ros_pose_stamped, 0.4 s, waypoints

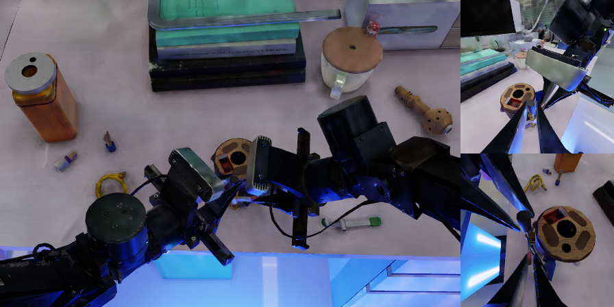R 267 -40 66, 11 71 -70, 99 -11 4, 10. L 264 8 119, 64 -74 -23, -75 -66 2, 10. Camera 6 3 682, 48 1 -88, 0 -100 -1
right_pose: {position: {x: 0.2674, y: -0.0398, z: 0.0656}, orientation: {x: -0.681, y: -0.621, z: -0.300, w: 0.244}}
right_gripper: {position: 0.0098}
left_pose: {position: {x: 0.2637, y: 0.0080, z: 0.1189}, orientation: {x: 0.718, y: -0.318, z: 0.560, w: 0.265}}
left_gripper: {position: 0.0102}

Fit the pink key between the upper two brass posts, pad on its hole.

right_pose: {position: {x: 0.2632, y: -0.0539, z: 0.0803}, orientation: {x: -0.678, y: -0.623, z: -0.300, w: 0.249}}
right_gripper: {position: 0.0087}
left_pose: {position: {x: 0.2638, y: 0.0081, z: 0.1194}, orientation: {x: 0.718, y: -0.322, z: 0.559, w: 0.262}}
left_gripper: {position: 0.0037}
